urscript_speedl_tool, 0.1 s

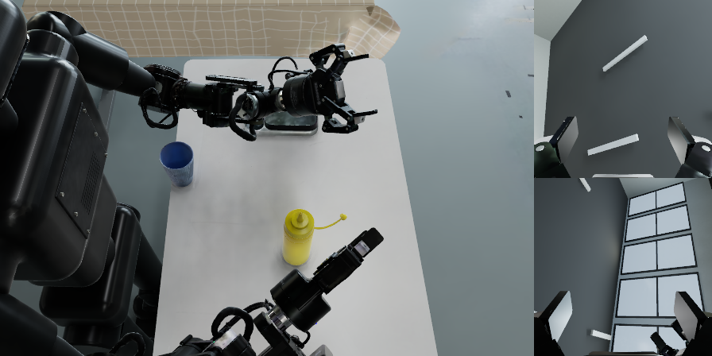R 152 630 296, 75 -33 58, 10 92 39, 88. L 172 614 558, 72 -60 -34, -19 -65 73, 88. Camera 1088, 0 85 52, 100 0 0

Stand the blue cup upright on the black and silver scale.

speedl(in_tool([0.000, 0.000, 0.000, 0.00, 0.00, 0.00]), a=5) # right
rq_move(0) # right
speedl(in_tool([0.024, -0.002, -0.027, 0.00, 0.00, 0.00]), a=5) # left
rq_move(0) # left
